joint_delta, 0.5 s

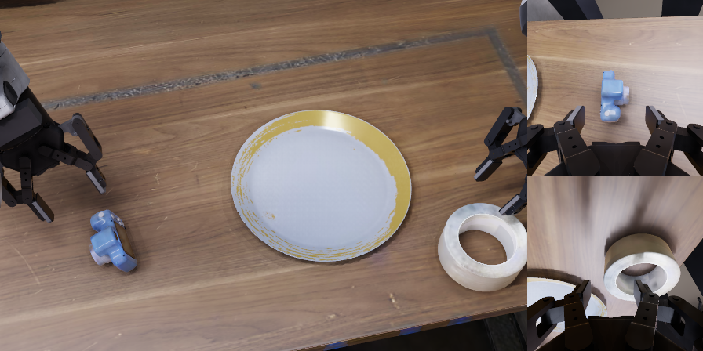R joints -2 19 -25 -131 36 122 -20, 425 -382 86, -10 48 -87, -98 -20 0, 50. L joints -9 31 9 -106 -26 107 141, 521 165 101, -44 -34 -84, -20 94 -28, 68. Camera 14 26 864, 54 -12 -84, -22 -98 0

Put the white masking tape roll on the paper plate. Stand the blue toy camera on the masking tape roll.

R497513509502513504492501 L505508491497499507518501
